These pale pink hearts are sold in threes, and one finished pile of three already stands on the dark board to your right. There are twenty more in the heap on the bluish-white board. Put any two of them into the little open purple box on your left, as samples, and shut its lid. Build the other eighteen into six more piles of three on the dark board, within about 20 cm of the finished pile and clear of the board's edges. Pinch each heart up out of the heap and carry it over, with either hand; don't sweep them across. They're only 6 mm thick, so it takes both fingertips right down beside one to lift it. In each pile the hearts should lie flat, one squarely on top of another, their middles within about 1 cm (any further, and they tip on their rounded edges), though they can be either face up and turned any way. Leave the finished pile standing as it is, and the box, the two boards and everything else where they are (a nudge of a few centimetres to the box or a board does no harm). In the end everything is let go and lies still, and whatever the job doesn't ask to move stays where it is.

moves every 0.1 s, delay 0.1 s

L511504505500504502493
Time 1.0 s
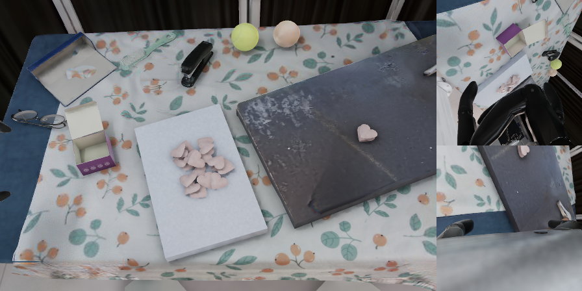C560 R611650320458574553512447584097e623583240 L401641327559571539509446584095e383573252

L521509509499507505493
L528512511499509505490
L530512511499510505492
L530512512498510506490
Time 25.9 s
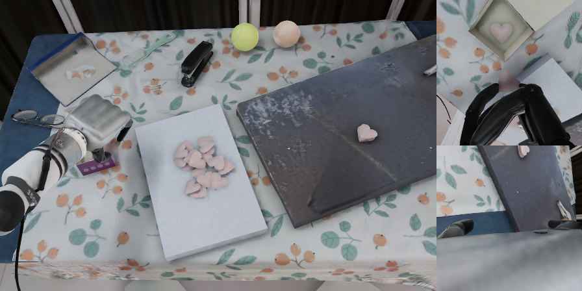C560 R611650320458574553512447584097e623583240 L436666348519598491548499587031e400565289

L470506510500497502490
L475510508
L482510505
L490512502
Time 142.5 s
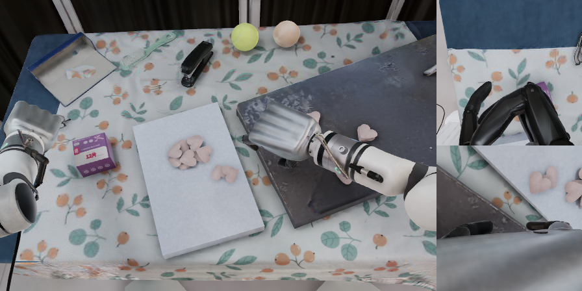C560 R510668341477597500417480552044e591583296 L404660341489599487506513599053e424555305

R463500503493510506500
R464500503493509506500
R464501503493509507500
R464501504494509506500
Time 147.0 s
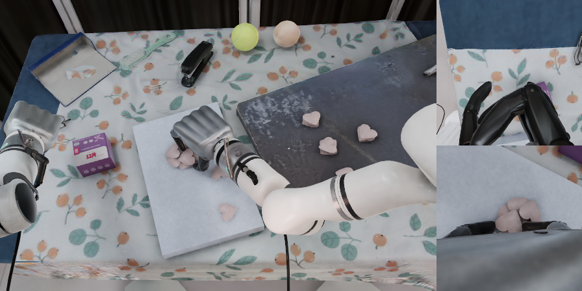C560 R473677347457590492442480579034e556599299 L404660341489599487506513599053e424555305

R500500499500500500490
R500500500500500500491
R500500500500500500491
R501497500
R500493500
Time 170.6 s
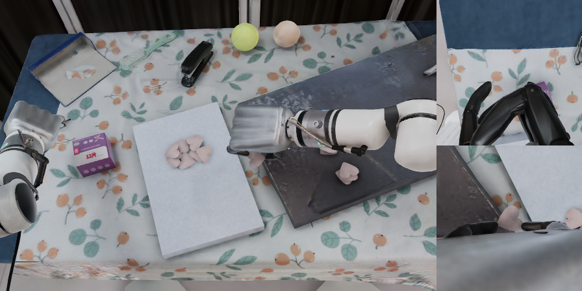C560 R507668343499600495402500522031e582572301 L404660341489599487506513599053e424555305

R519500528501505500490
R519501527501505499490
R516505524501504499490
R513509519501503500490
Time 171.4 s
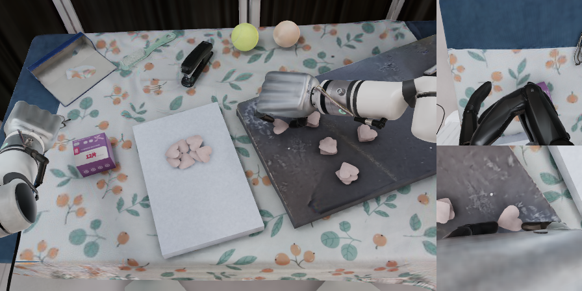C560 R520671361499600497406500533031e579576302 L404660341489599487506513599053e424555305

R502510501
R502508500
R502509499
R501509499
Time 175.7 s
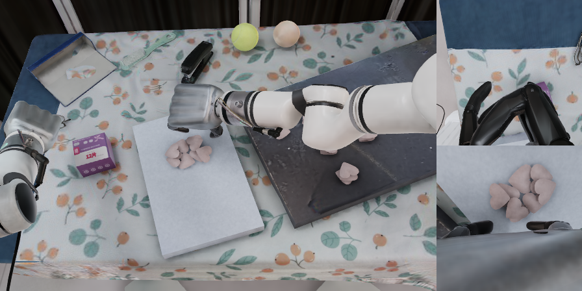C560 R478671357498600500403498524044e555582304 L404660341489599487506513599053e424555305

R492504498
R493504498
R495503498
R497502499
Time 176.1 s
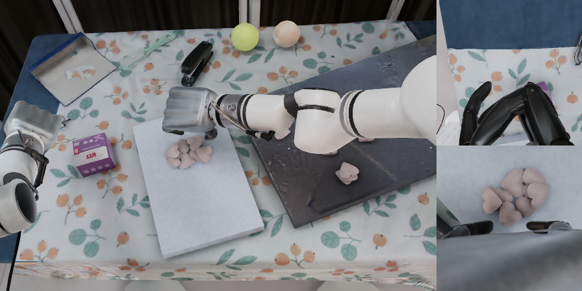C560 R475672357498600500403498524044e553583304 L404660341489599487506513599053e424555305

hold
R500501499
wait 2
R500504499501499500500
R500507499
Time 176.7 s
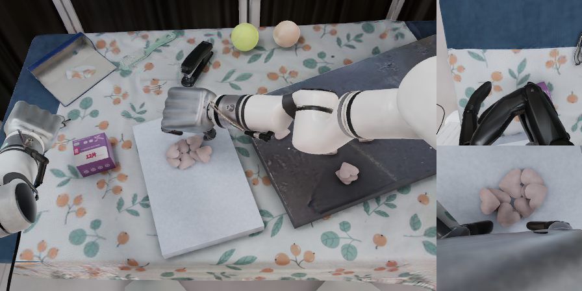C560 R475672357498600501403498523044e553584304 L404660341489599487506513599053e424555305

R501509498
R501508499
R501507500
R501507500
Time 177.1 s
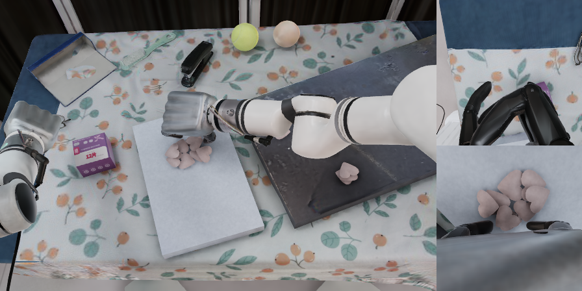C560 R475675357498600501403498523044e552586303 L404660341489599487506513599053e424555305

R501505499
R501503499
R501503500499500500486
R501503500499500500486
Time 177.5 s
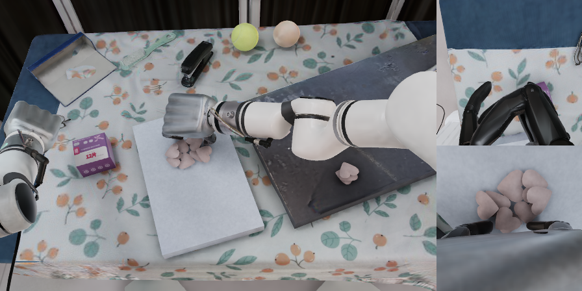C560 R475676357498600501403498523042e551587303 L404660341489599487506513599053e424555305

R500502499501499500482
R499501499501499500487
R500501499499500501490
R500500499499500500491
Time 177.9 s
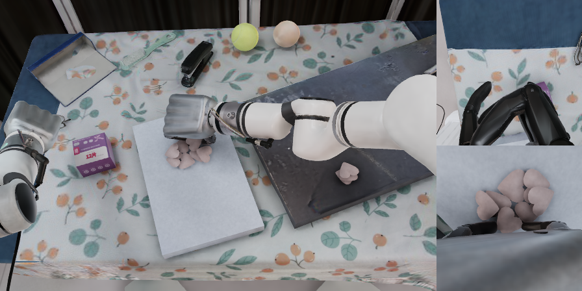C560 R475677357498600501403498523031e551588303 L404660341489599487506513599053e424555305

R501501500500500500491
R500497500
R500494500
R500493501
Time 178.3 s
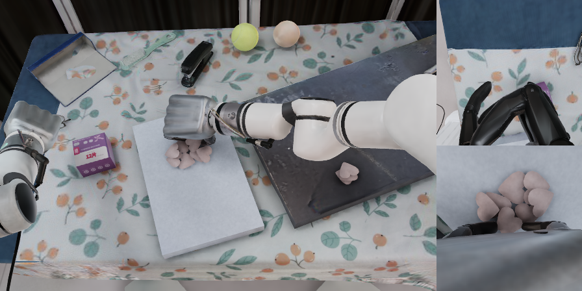C560 R475677356498600501402498522031e551587303 L404660341489599487506513599053e424555305

R501492502
R500492501
R499491502
R499491501
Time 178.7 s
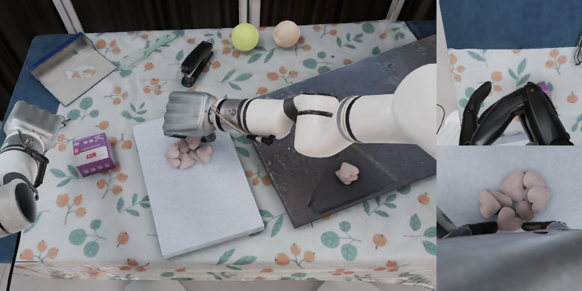C560 R475674356498600500403498522031e552585303 L404660341489599487506513599053e424555305

R500493501
R500496501
R500498501
hold
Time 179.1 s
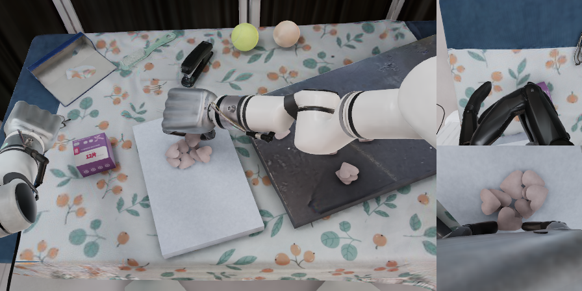C560 R475672356498600501403498522031e553583304 L404660341489599487506513599053e424555305

hold
hold
hold
hold
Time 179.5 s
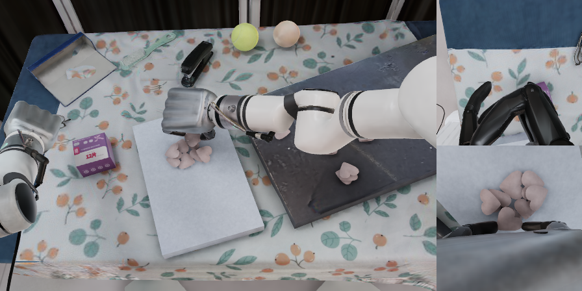C560 R475672356498600500403498523031e554583304 L404660341489599487506513599053e424555305

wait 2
R512495502
R523491504501500500490
R533492507
R534495505501501501490
R535497505
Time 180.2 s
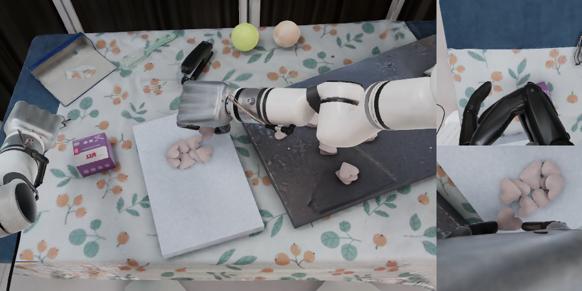C560 R484668358497600502403497522031e561579305 L404660341489599487506513599053e424555305

R536500504501501500490
R536501505
R535501504501500501490
R535501505
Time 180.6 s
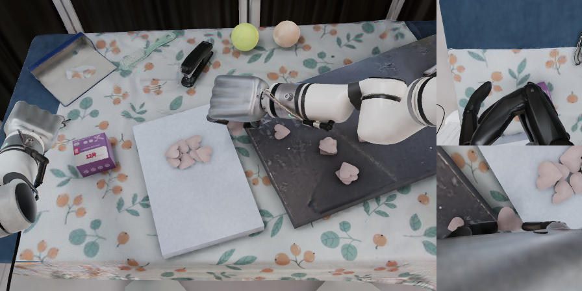C560 R499668360497600504403496523031e570577304 L404660341489599487506513599053e424555305

R536502505
R533504504501500500490
R527505503
R521506501501500500490
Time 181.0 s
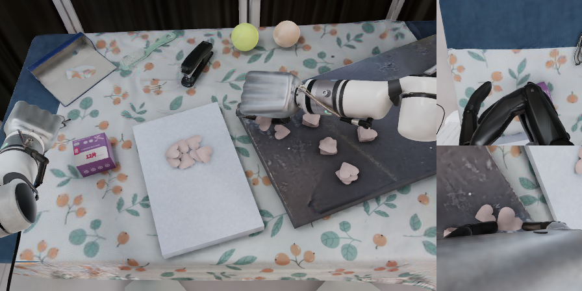C560 R512668361496600505403495523031e576578303 L404660341489599487506513599053e424555305

R515508502
R511511500
R507512498
R505510498
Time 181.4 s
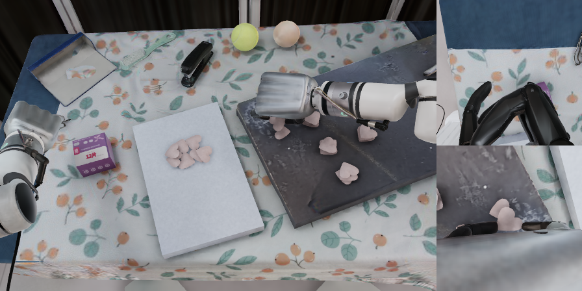C560 R518671363496600507403495523031e578581302 L404660341489599487506513599053e424555305

R504507499
R502508498
R502509497
R502510497
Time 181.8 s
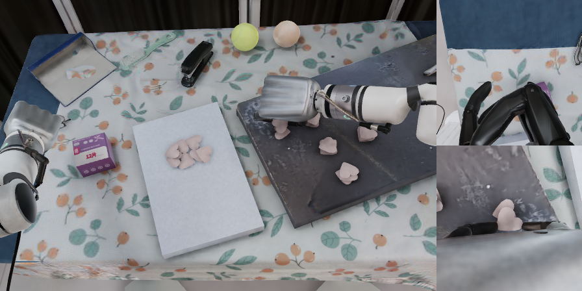C560 R519674363496600507403495523031e578583302 L404660341489599487506513599053e424555305

R501506498499500500514
R500503498499500500506
R500502498
R500502498
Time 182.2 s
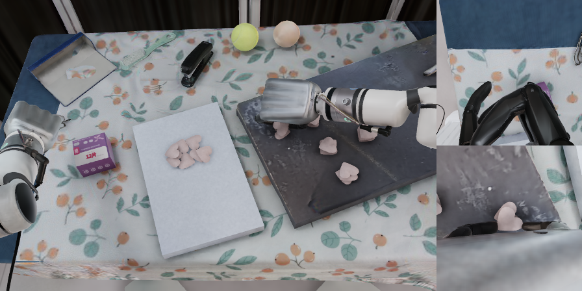C560 R520675363496600506403495523031e578585301 L404660341489599487506513599053e424555305

R499502498
R499502498
R500502498
R500500499500500500523
R500499499500500500523
R500498501500500500512
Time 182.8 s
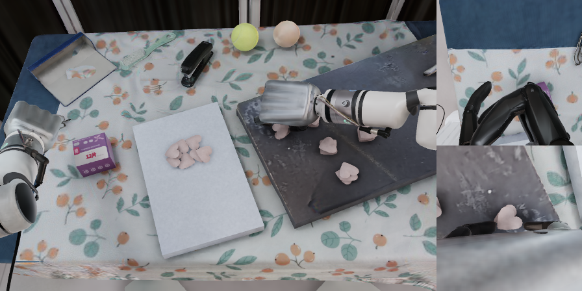C560 R520676362496600506403495523040e578585301 L404660341489599487506513599053e424555305

R501498502500500500505
R500498502
hold
hold
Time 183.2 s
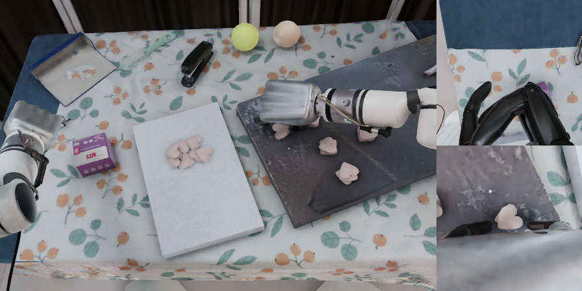C560 R520675362496600505403495523045e578584301 L404660341489599487506513599053e424555305

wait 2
R500491500499503501500
R500482499497505501500
R491478497493510502500
R484478494491514502500
R477487489489515503500
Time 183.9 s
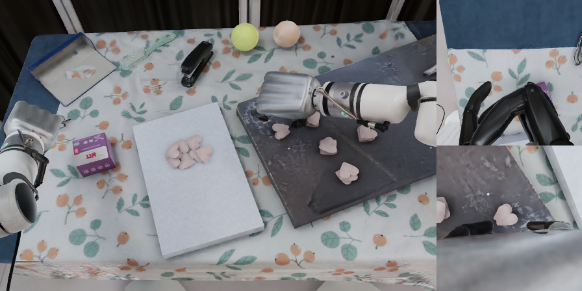C560 R517669360495600499406495533045e580577302 L404660341489599487506513599053e424555305

R476495488489515503500
R474502484488515503496
R474505482486516505500
R472506479488513505500
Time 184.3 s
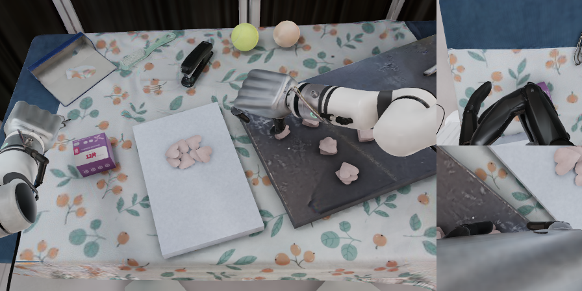C560 R507667356491599488414498551045e580574302 L404660341489599487506513599053e424555305

R470504481493508503500
R470503482496503502500
R472503483
R483503489
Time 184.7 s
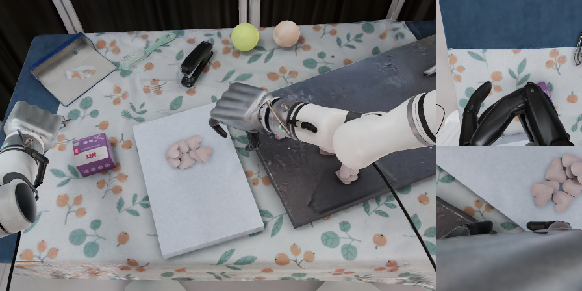C560 R496668349485597481419500559045e569572305 L404660341489599487506513599053e424555305

R485503490
R486504490
R483504488
R488504491
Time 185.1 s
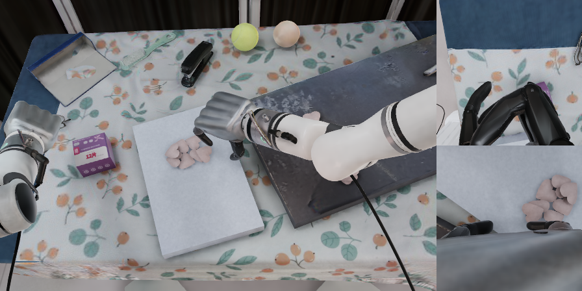C560 R489669345485597480419499559045e562571305 L404660341489599487506513599053e424555305

R491504493
R493505495
R493505495
R494504496
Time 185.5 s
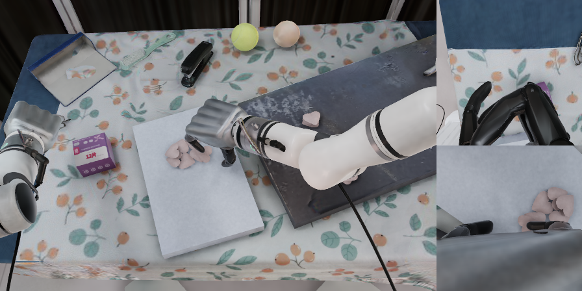C560 R485671343485597480419500559045e558572305 L404660341489599487506513599053e424555305

R494504495
R494504495
R496502497
R499501499
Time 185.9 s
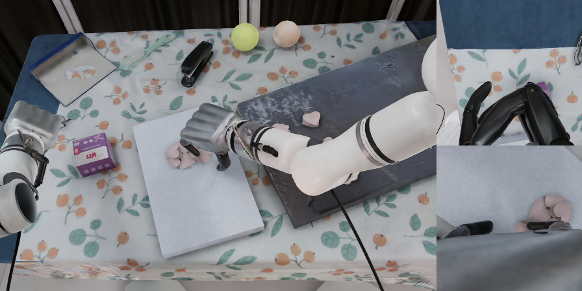C560 R483672342485597480419500559045e556573305 L404660341489599487506513599053e424555305

hold
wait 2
R500504499
R500507499
R500506499
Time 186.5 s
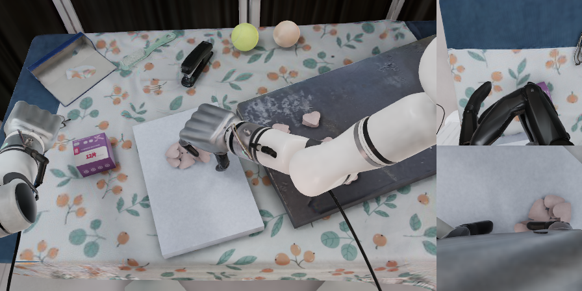C560 R483672342485597480419500559045e555574305 L404660341489599487506513599053e424555305

R501506499
R500507499
R500506498
R500505499
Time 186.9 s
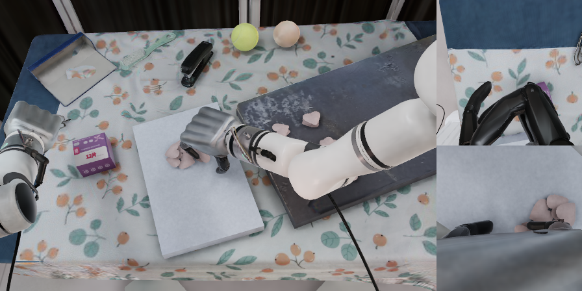C560 R483675342485597480419500559045e555576305 L404660341489599487506513599053e424555305

R501505499
R503504501
R505502503
R506501505
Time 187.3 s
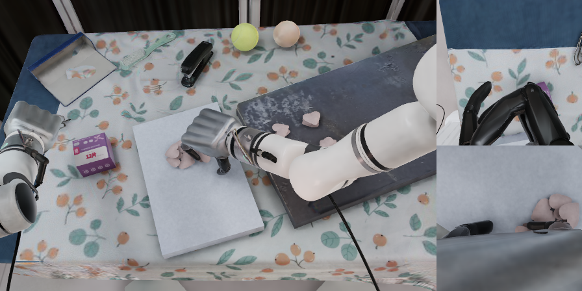C560 R483676342485597480419500559045e555577305 L404660341489599487506513599053e424555305

R505500505
R506501505
R506501505
R506501505
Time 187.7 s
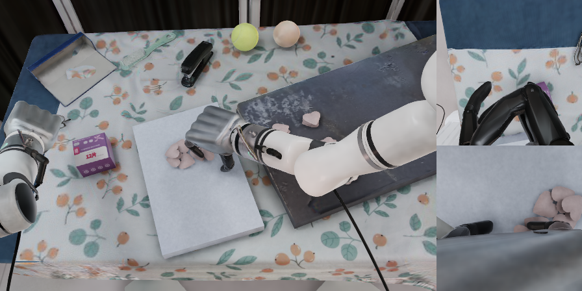C560 R485676344485597480419500559045e557578305 L404660341489599487506513599053e424555305

R506502505
R506502505
R507501505
R507502506
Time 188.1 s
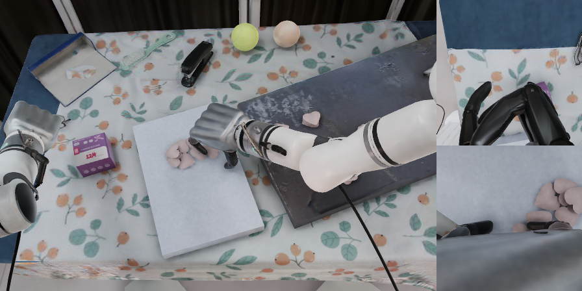C560 R487677345485597480419500559045e559579305 L404660341489599487506513599053e424555305

R506501505
R503497503500502500500
R500494501500503500500
R499492501500504500500
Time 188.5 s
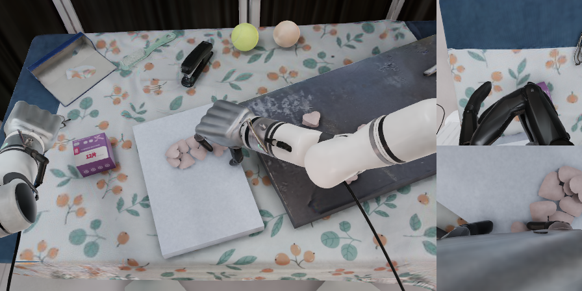C560 R489676347485597480420500560045e561578305 L404660341489599487506513599053e424555305

R500492501500504500500
R500494501
R498496503500504500500
R498496504500506500500
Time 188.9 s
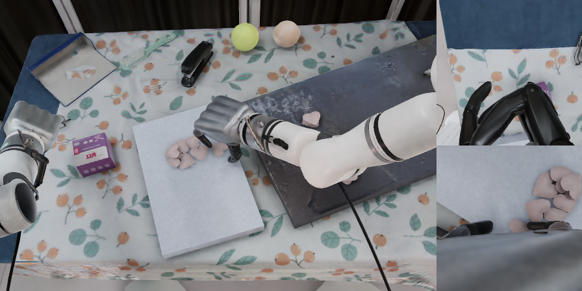C560 R489674348484597481423500564045e558575305 L404660341489599487506513599054e424555305

R496495504500507500500
R497497503500507500500
R496497503500506500500
R497499503499506500500
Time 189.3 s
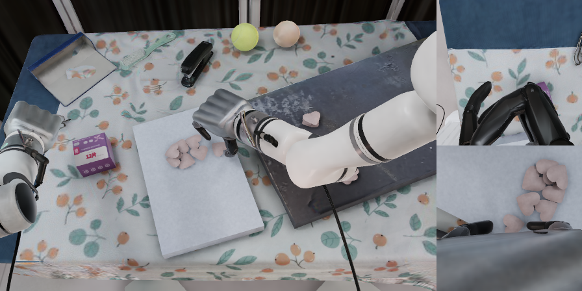C560 R488672350482597483430500571045e553573305 L404660341489599487506513599054e424555305

R496499504499507500500
R496500505500507500500
R496500505500506500500
R497500505500506500500
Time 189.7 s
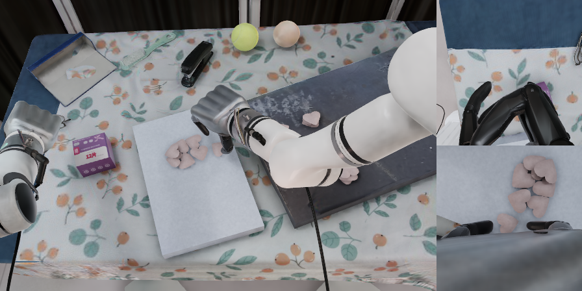C560 R486671352481597485437500578045e548572304 L404660341489599487506513599054e424555305

R498500503500504500500
R498501499
hold
hold
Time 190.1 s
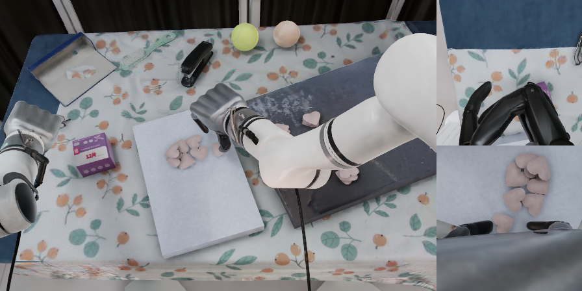C560 R486671353480597485441500580045e545572303 L404660341489599487506513599054e424555305

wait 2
R502508497
R504516495
R504517495
R503513498
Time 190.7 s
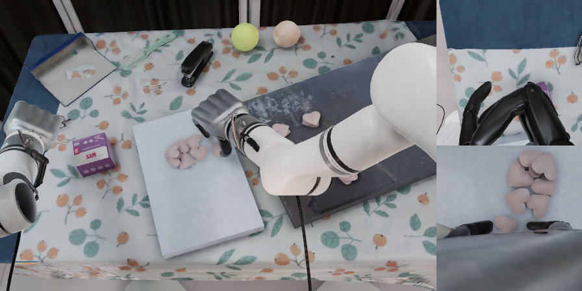C560 R486675352480597485440500580045e545575303 L404660341489599487506513599054e424555305

R501507500500500500485
R501504499500500500485
R500502499500500500482
R501501499500500500488
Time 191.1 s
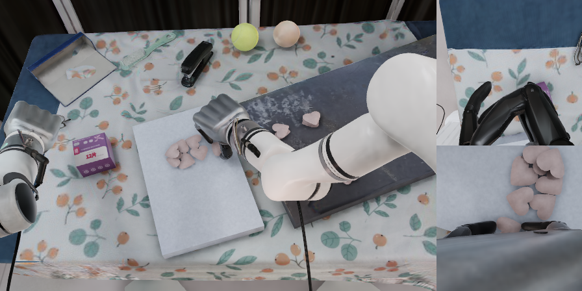C560 R486678352480597486440500580032e545578303 L404660341489599487506513599054e424555305

R501501499500500500490
R501501500499500500491
R501501499499500500491
R501497500
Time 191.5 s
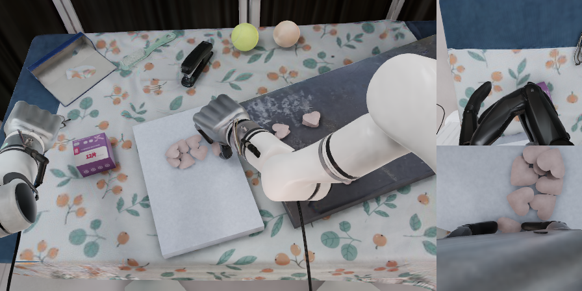C560 R486678352480597486440500580031e545578303 L404660341489599487506513599054e424555305

R501494500
R500483501
R499473501
R498480503
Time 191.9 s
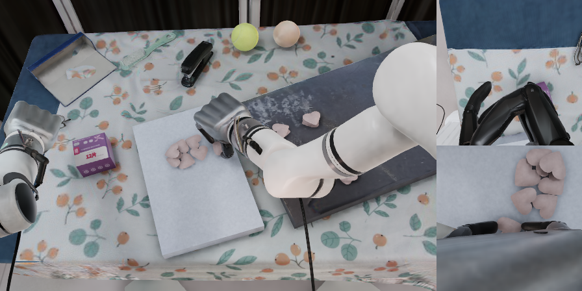C560 R487674351481597484440501580031e545575304 L404660341489599487506513599054e424555305

R498493503
hold
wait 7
R512496503500495500490
R524493506501490500490
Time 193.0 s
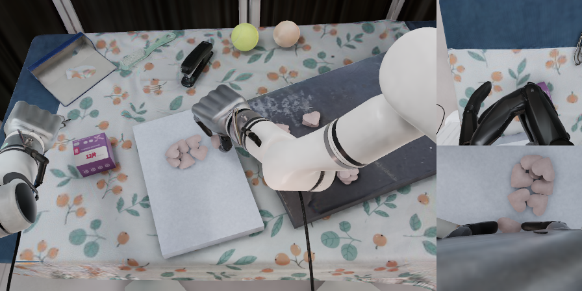C560 R487670351480597484439500579031e548571304 L404660341489599487506513599054e424555305

R535494512501489500490
R537497511501488499490
R537499511501487499490
R536499511501487499490
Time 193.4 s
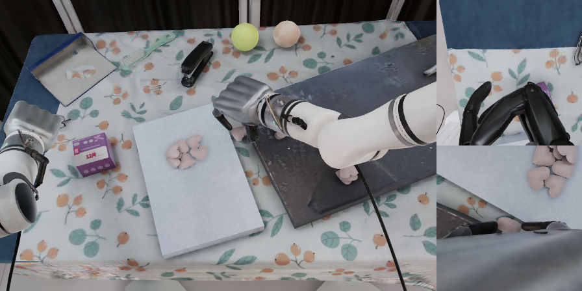C560 R499668355483597482426499568031e566571304 L404660341489599487506513599054e424555305

R532502508501488499490
R523504506501493498490
R521505505502496497490
R513503502500496499490
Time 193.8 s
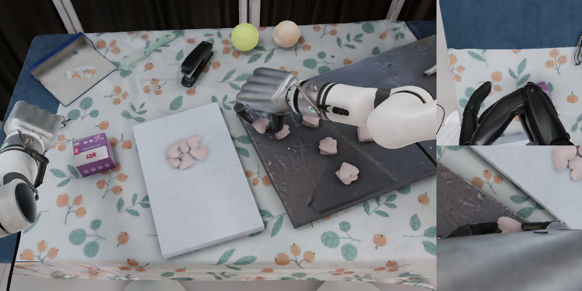C560 R509668358485597480418499558031e584579300 L404660341489599487506513599054e424555305

R516504504501494499490e486479508
R516505506504491497490e484483508
R513506505503494498490
R509508502502497499490
